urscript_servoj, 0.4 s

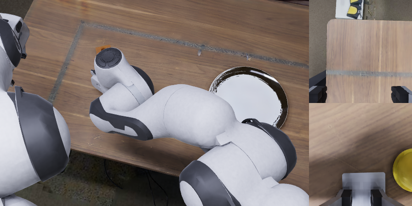R joints 37 57 13 -81 -16 135 125, 478 277 15, -1 -2 -100, -41 -91 3, 22. L joints 0 10 34 -130 -9 138 -4, 438 552 204, 0 0 -100, 100 0 0, 77. Camera 76 66 1042, 38 9 -92, 24 -97 0
servoj([0.6521, 0.9958, 0.2263, -1.4174, -0.2747, 2.3539, 2.1832]) # right
rq_move(182) # right
servoj([0.0012, 0.1819, 0.5992, -2.2640, -0.1556, 2.4078, -0.0759]) # left
rq_move(4) # left

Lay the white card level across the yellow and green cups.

servoj([0.6543, 1.0154, 0.2307, -1.4356, -0.3016, 2.4119, 2.1565]) # right
rq_move(178) # right
rq_move(0) # left
